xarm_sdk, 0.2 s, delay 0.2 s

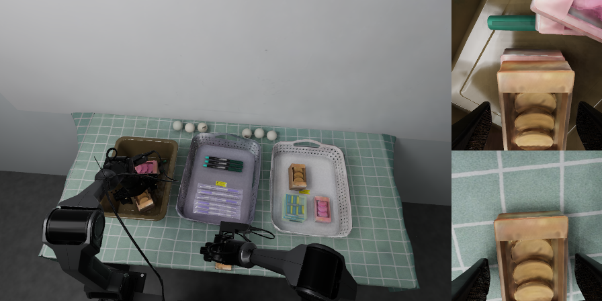R 124 0 20, 9 0 -100, -3 -100 0, 71. L 290 300 46, -1 1 -100, 55 -83 -1, 71. Camera -30 0 980, 49 2 -87, 8 -100 2
right.set_servo_cartesian([123.5, -0.2, 19.7, 179.9, -4.9, -1.5])
right.set_gripper_position(601)
left.set_servo_cartesian([289.9, 300.1, 46.5, -179.5, 0.2, 33.7])
left.set_gripper_position(605)

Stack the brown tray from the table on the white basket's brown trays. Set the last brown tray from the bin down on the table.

right.set_servo_cartesian([124.1, -1.0, 19.5, 179.8, -4.9, -1.7])
right.set_gripper_position(327)
left.set_servo_cartesian([289.3, 299.6, 46.1, -179.6, 0.3, 33.8])
left.set_gripper_position(612)
